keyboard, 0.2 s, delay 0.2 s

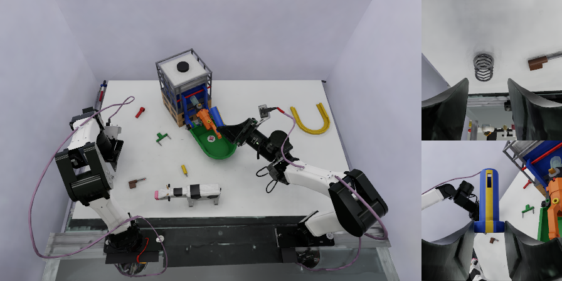R 60 723 488, -76 -12 64, 35 75 56, 38. L -379 909 426, -2 100 -1, 100 2 -8, 53. Camera 981, 2 86 52, 100 -2 0

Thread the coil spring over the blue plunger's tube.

R> x38
